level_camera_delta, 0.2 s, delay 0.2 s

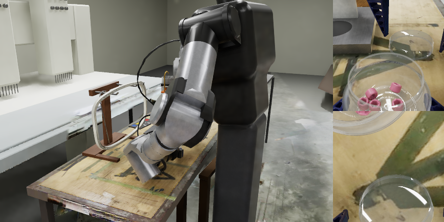R 95 480 1140, -1 100 0, -62 -1 78, 88. L 21 480 1048, 35 21 91, 93 0 -36, 72. Camera 497, 0 30 95, 100 0 0

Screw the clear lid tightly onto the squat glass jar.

R500500500500500500459 L500500500500500500460
